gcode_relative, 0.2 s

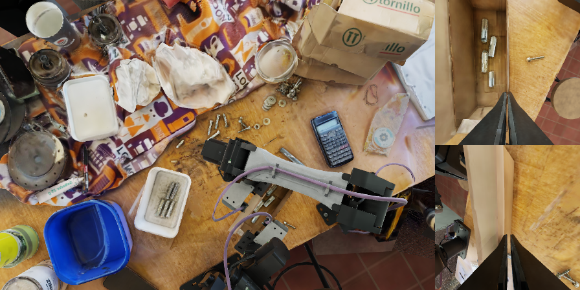R 179 -9 100, -46 -1 -89, 81 40 -42, 4. L 47 48 55, 9 -37 -92, -92 -39 6, 2. Camera 302 45 948, 3 -2 -100, -51 -86 0

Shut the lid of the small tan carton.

T1 G91 G1 X0.0 Y0.0 Z0.0 A-0.1 B-0.1 C-0.1 S3.7
T2 G91 G1 X0.0 Y0.0 Z0.0 A0.0 B0.0 C0.0 S0.0
